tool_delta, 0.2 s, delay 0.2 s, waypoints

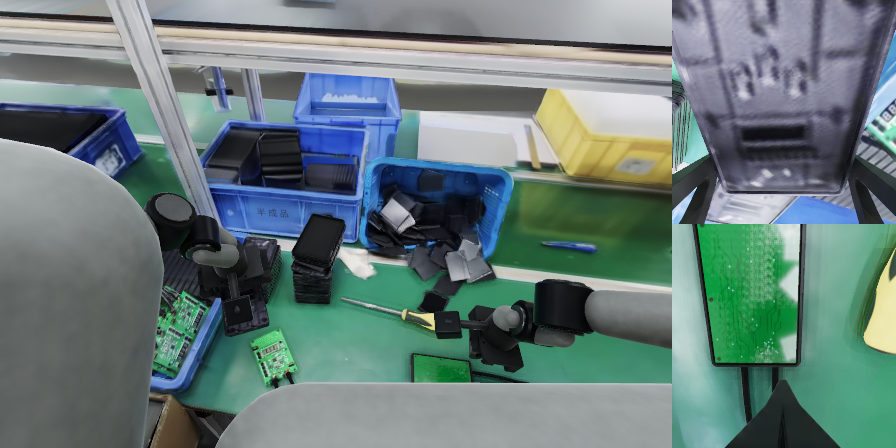R 265 623 262, -13 99 2, 13 0 99, 0. L -189 562 373, -5 99 14, -95 -1 -30, 80. Base. Camera 694, 0 71 70, 100 0 0

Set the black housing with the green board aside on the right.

R499496499502500500540 L500500500500500500459 B500500500
